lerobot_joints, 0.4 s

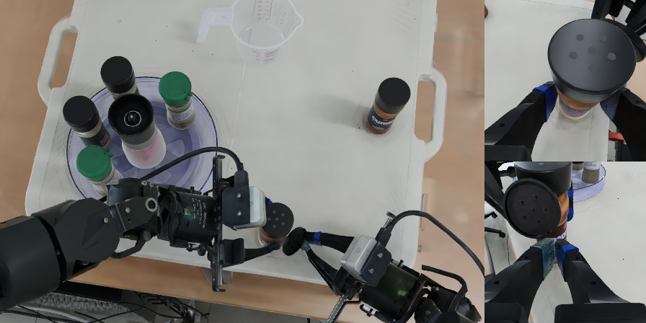R joints 15 33 -58 38 2 28 63, 228 -91 66, 40 89 -22, 91 -41 0, 0. L joints -26 -21 69 60 -16 -29 -8, 236 -56 63, 14 -83 -53, -99 -17 1, 38. Camera 58 -42 911, 29 5 -96, 16 -99 0
{"right_j1.pos": 14.6, "right_j2.pos": 32.6, "right_j3.pos": -58.2, "right_j4.pos": 37.7, "right_j5.pos": 2.1, "right_j6.pos": 27.5, "right_j7.pos": 62.8, "right_grip.pos": 0, "left_j1.pos": -26.1, "left_j2.pos": -21.4, "left_j3.pos": 69.0, "left_j4.pos": 59.9, "left_j5.pos": -16.1, "left_j6.pos": -28.6, "left_j7.pos": -7.9, "left_grip.pos": 40}

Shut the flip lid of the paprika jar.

{"right_j1.pos": 10.6, "right_j2.pos": 38.8, "right_j3.pos": -56.0, "right_j4.pos": 48.7, "right_j5.pos": 5.2, "right_j6.pos": 27.9, "right_j7.pos": 58.4, "right_grip.pos": 0, "left_j1.pos": -26.2, "left_j2.pos": -21.2, "left_j3.pos": 69.1, "left_j4.pos": 59.7, "left_j5.pos": -16.2, "left_j6.pos": -28.7, "left_j7.pos": -8.0, "left_grip.pos": 0}
